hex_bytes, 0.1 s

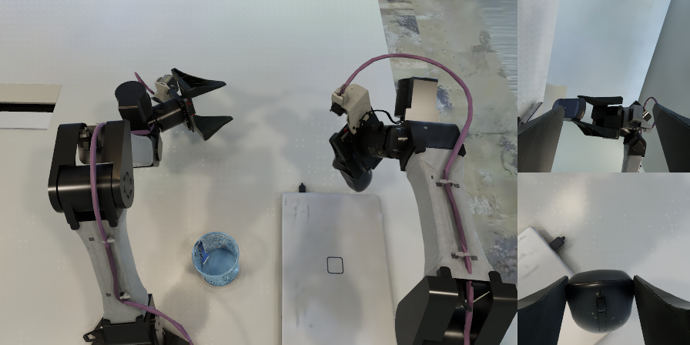R 177 670 408, -52 70 49, 65 -4 76, 63. L -79 658 530, 85 5 53, -12 -95 27, 86. Camera 807, 0 88 48, 100 0 0

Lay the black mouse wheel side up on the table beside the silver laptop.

7EB7D482F7B47076B6BF27FB7FB800800800800002
